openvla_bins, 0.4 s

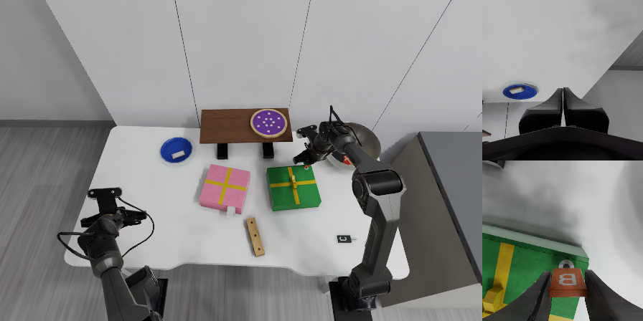R 251 3 1048, -8 38 92, 94 -28 19, 25. L -357 153 839, -21 -6 98, -98 9 -20, 0. Camera 982, 0 -55 -84

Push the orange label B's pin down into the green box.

128 132 135 128 128 128 0 128 128 128 128 128 127 0
